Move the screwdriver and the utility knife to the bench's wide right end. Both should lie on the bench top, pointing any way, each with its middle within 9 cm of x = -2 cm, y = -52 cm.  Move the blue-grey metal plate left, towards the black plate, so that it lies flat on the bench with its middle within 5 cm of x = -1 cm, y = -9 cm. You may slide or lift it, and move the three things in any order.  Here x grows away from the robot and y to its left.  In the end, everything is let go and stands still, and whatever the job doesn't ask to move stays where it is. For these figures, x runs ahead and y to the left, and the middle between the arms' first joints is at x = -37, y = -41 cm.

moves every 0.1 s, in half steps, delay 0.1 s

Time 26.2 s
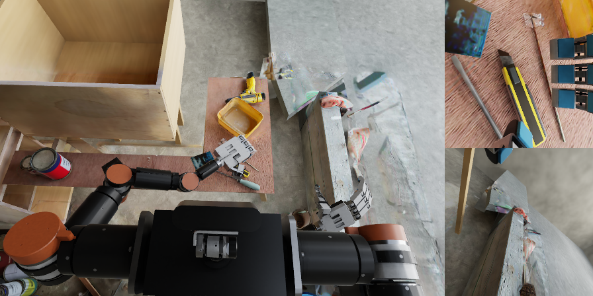C564 R619762330501560580400500501142e621756243 L521766358487599504535500594041e409719324

L501484502
L500496500
hold
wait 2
L498500501e498502501
L497498503501506502500e494506500
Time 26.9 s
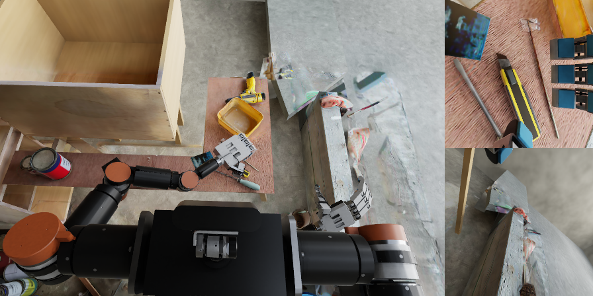C564 R619762330501560580400500501142e621756243 L521763358488599505535500594041e408718325

L495496506503512503500e487510498
L493496511506514505500e484514497
L488496514506518506500e480518496
L481494519508520506500e475522493
L474496523511522507500e470524493
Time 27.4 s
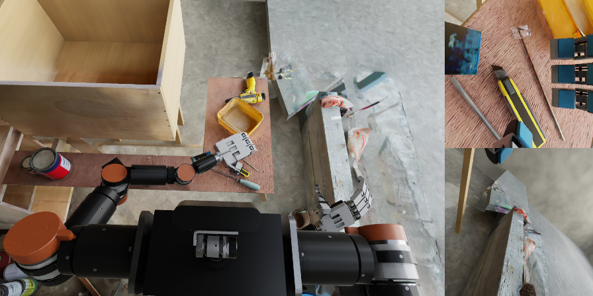C564 R619762330501560580400500501142e621756243 L519762360484598512548497588041e404721324

L467498527513524507500e470526491
L461500529514524506500e467528487
L453506531516524505500e466530486
L450508528516524503500e465530484
L448510529518522503500e467528483
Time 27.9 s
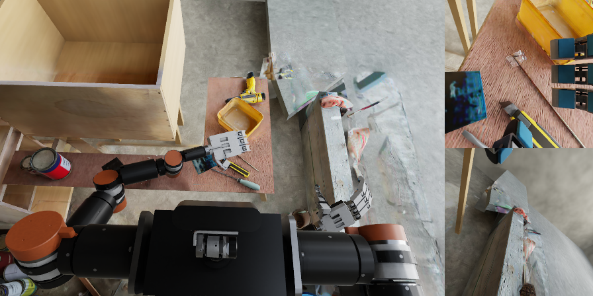C564 R619762330501560580400500501142e621756243 L509762368483594531568489573042e396728321

L446512528518520503500e471526482
L450514520515518502500e472524484
L453514517513514502500e476520484
L459512511511512501500e481516487
L469508510508510500500e486512490
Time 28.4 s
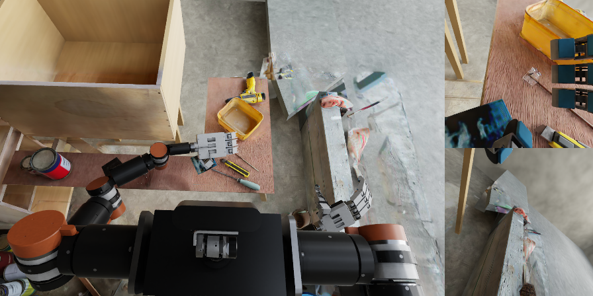C564 R619762330501560580400500501142e621756243 L496766373487587548580480557042e389734317

L483506505e492506494
L494502502e497502499
hold
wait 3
L500512500502500499495
L498524501502502499495
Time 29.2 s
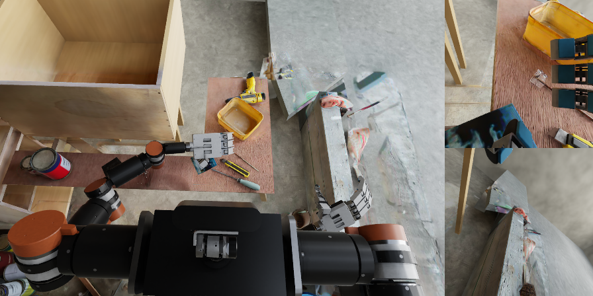C564 R619762330501560580400500501142e621756243 L492767374489586551581479554040e387736316

L500530500500502500495
L500520500500500500495
L501516497
L500516500
L493516498
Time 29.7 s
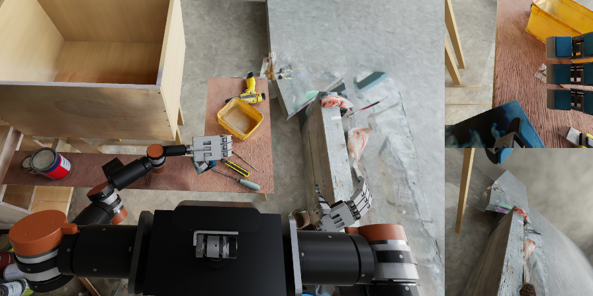C564 R619762330501560580400500501142e621756243 L492773375489585551582478553029e389739313

L486516496
L477510495
L473504494
L471502494
L472502492
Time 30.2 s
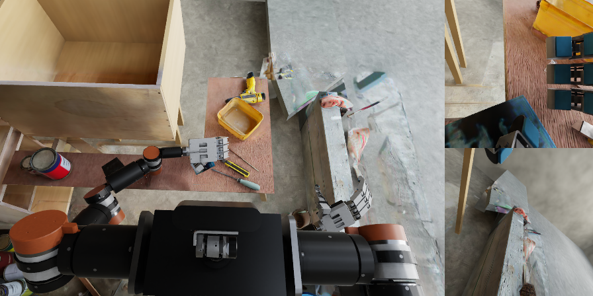C564 R619762330501560580400500501142e621756243 L487775373490585551582478553027e385740311

L472502492
L471502494
L471502494
L473502494
L473502494
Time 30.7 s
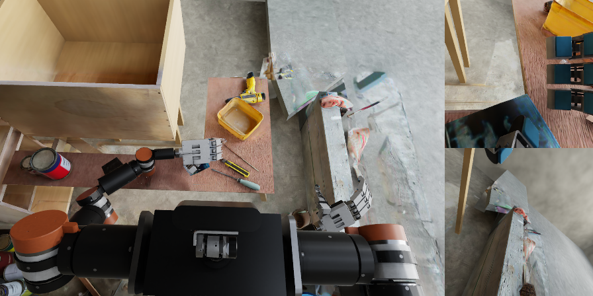C564 R619762330501560580400500501142e621756243 L480775371490585551582478553027e378741309

L473502494
L472502492
L470502493
L471502494
L473502494
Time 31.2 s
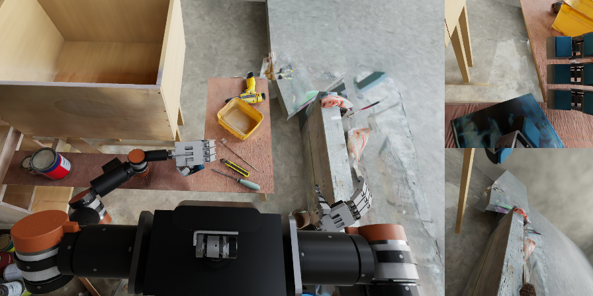C564 R619762330501560580400500501142e621756243 L473775369490585551582478553027e371742307

L472502492
L473502494
L473502494
L473502494
L472502492
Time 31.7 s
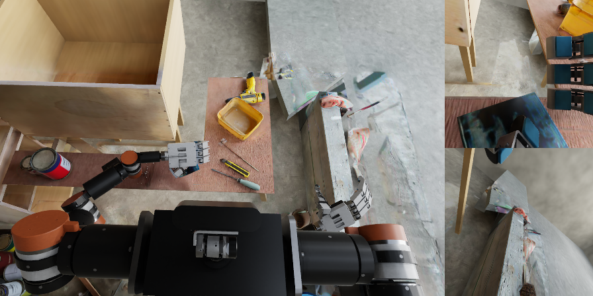C564 R619762330501560580400500501142e621756243 L466775368490585551582478553027e365742304

L472502492
L471502494
L471502494
L472502492
L473502494
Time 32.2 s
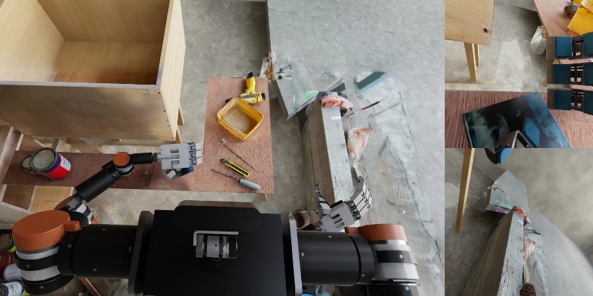C564 R619762330501560580400500501142e621756243 L459775366490585551582478553027e359742301

L473502494
L472502492
L472502492
L473502494
L473502494
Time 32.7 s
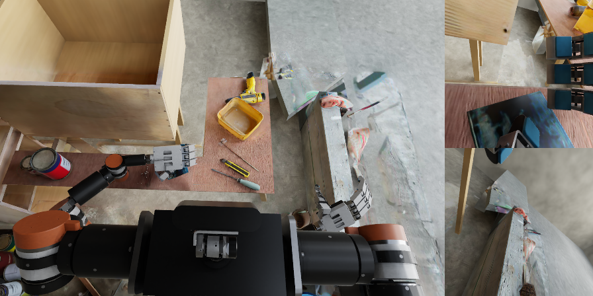C564 R619762330501560580400500501142e621756243 L452775364490585551582478553027e354742297

L470502493
L470502493
L473502494
L475502493
L473502494
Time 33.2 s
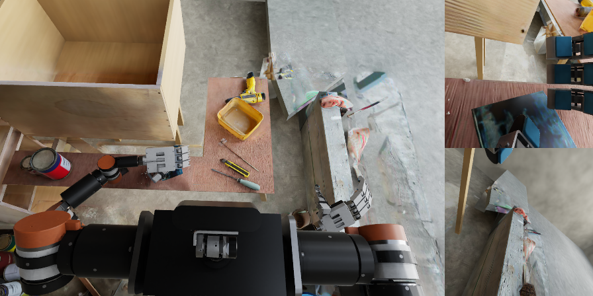C564 R619762330501560580400500501142e621756243 L444775362490585551582478553027e349741294

L472502492
L472502492
L472502492
L471502494
L471502494
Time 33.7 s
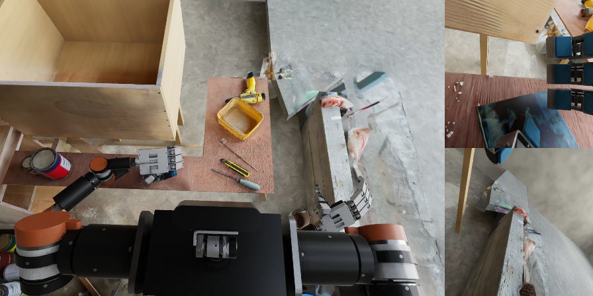C564 R619762330501560580400500501142e621756243 L437775360490585551582478553027e345740290

L473502494
L474502491
L472500492
L472500492
L473502494
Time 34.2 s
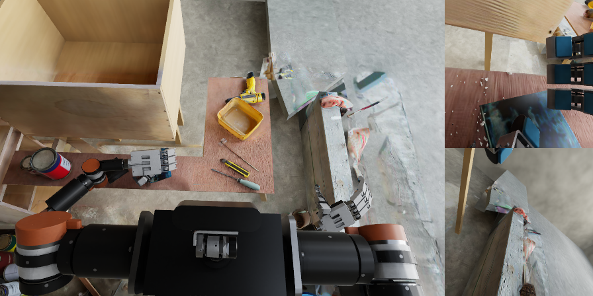C564 R619762330501560580400500501142e621756243 L430775358490585551582478553027e341739286

L473502494
L470502493
L470502493
L475502493
L486502496
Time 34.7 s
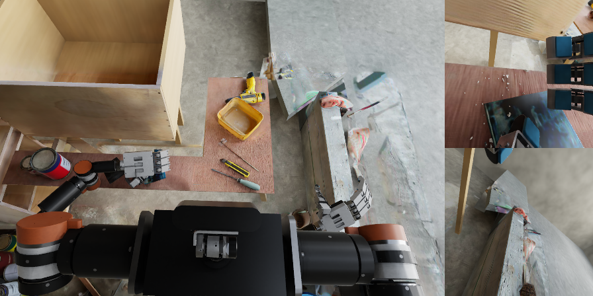C564 R619762330501560580400500501142e621756243 L423775356490585551582478553027e337738283

L496490499
L498478501
L498472501
L500472500
L501472502
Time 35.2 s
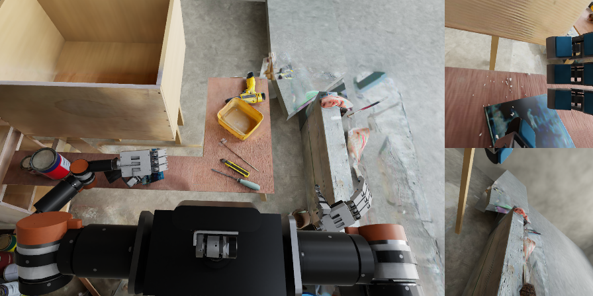C564 R619762330501560580400500501142e621756243 L422771356490585551582478553029e335736283

L501472502
L500472500
L500472500
L498484501
L499496503
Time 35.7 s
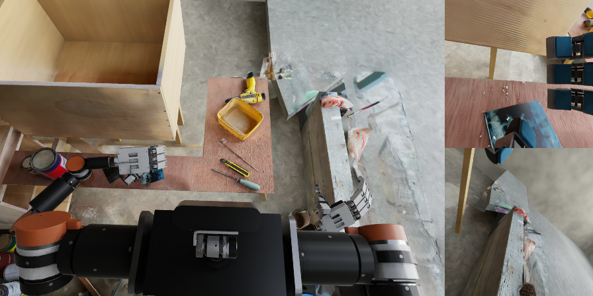C564 R619762330501560580400500501142e621756243 L422764356490585551582478553030e333733284

hold
hold
hold
hold
hold
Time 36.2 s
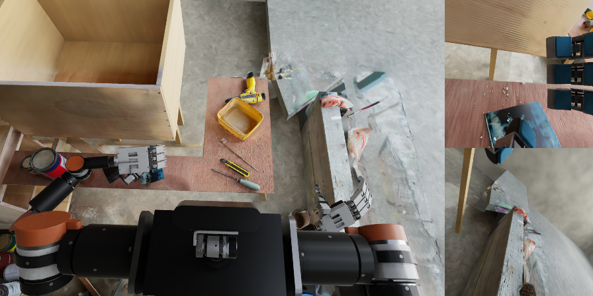C564 R619762330501560580400500501142e621756243 L422763356489585551582478553030e333733284

hold
hold
hold
hold
hold
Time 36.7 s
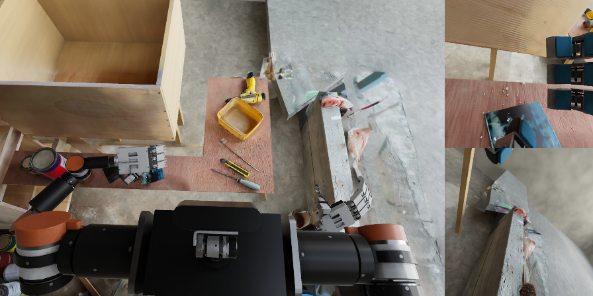C564 R619762330501560580400500501142e621756243 L422763356490585551582478553030e333733284

hold
hold
hold
hold
hold
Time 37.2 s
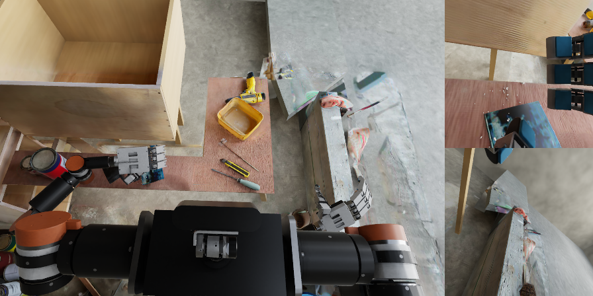C564 R619762330501560580400500501142e621756243 L422763356490585551582478553030e333733284

done
